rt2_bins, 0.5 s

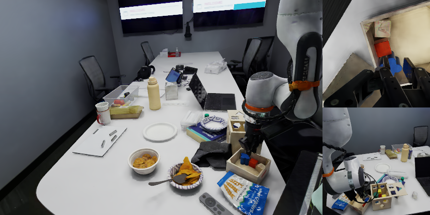R 291 -149 91, 0 -7 -100, 34 94 -6, 27. Camera 86 544 626, 67 -62 -42, -71 -70 -8

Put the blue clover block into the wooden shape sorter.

0 128 128 118 129 128 130 173
